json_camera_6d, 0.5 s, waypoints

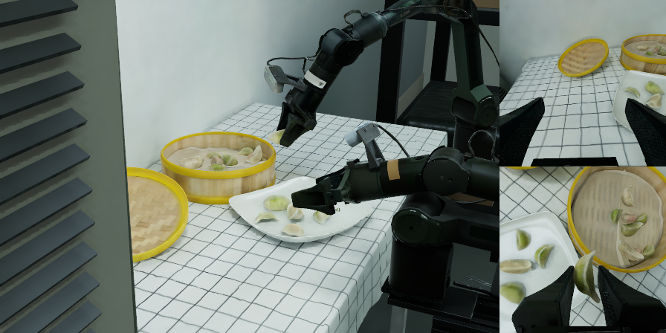R 73 -64 1409, -48 79 37, -20 -51 84, 28. L 102 40 1099, -86 16 48, 45 -19 87, 99. Camera 619, 0 -92 -38
{"right": {"position": [0.073, -0.064, 1.409], "rotation": [-0.853, -0.328, -0.407, -0.202, -0.512, 0.835], "gripper": 0.028}, "left": {"position": [0.102, 0.040, 1.099], "rotation": [-0.232, -0.968, -0.092, 0.449, -0.190, 0.873], "gripper": 0.099}}

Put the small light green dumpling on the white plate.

{"right": {"position": [0.125, -0.024, 1.349], "rotation": [-0.834, -0.327, -0.444, -0.258, -0.480, 0.839], "gripper": 0.023}, "left": {"position": [0.102, 0.040, 1.099], "rotation": [-0.232, -0.968, -0.092, 0.449, -0.191, 0.873], "gripper": 0.099}}
